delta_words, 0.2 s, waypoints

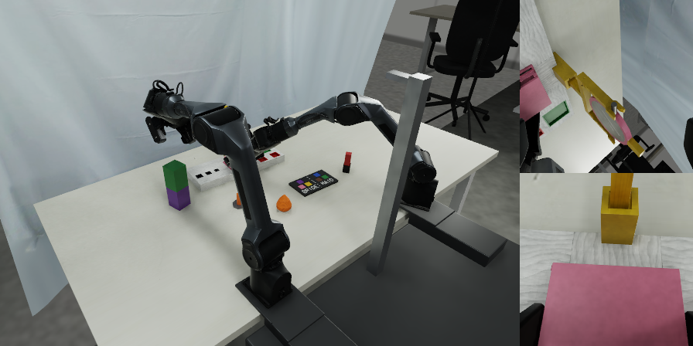R -74 672 1124, -41 69 59, 83 1 56, 80. L -218 499 1053, 19 61 77, -41 -66 63, 95. Camera 722, 0 54 84, 100 0 0

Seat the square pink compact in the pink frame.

R right 1 down 6 tipaway 0 close 12 L right 0 open 1
